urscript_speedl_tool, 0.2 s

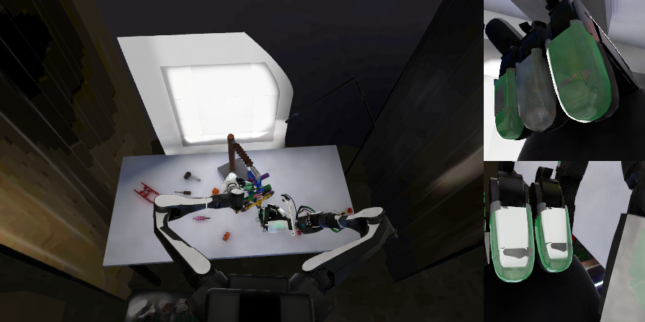R 106 1180 537, -31 78 54, 87 1 49, 27, tips 44 103 74, 49 50 78, 24 79 11, 36 79 -5, 51 78 -21. L 33 1169 658, 75 43 50, -66 44 61, 35, tips 22 -106 68, 22 -43 71, 16 -78 7, 32 -76 -5, 50 -74 -17. Camera 1306, 0 83 56, 100 0 0

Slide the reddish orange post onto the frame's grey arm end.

speedl(in_tool([0.000, -0.002, -0.003, 0.00, 0.00, 0.00]), a=5) # right
rq_move(168) # right
set_thumb([0.000, 0.000, 0.000]) # right
set_index([0.000, 0.000, 0.000]) # right
set_middle([0.000, 0.000, 0.000]) # right
set_ring([0.000, 0.000, 0.000]) # right
set_little([0.000, 0.000, 0.000]) # right
speedl(in_tool([0.003, 0.005, -0.001, -0.03, -0.01, -0.02]), a=5) # left
rq_move(136) # left
set_thumb([-0.001, -0.006, 0.001]) # left
set_index([0.000, 0.007, 0.002]) # left
set_middle([0.000, 0.000, 0.000]) # left
set_ring([0.000, 0.000, 0.000]) # left
set_little([0.000, 0.000, 0.000]) # left
